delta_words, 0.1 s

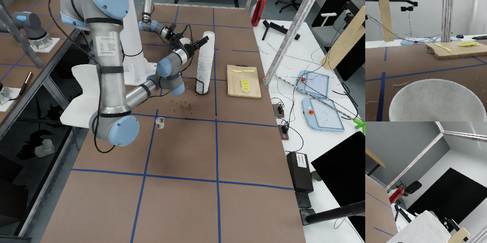R 118 579 934, 64 0 77, 55 -70 -46, 87. L 38 941 1442, 87 38 -33, -36 0 -93, 82. Camera 1010, 2 82 57, 100 -2 0

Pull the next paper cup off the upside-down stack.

R near 1 tipaway 17 tipleft 20 open 1 L left 1 down 3 close 1
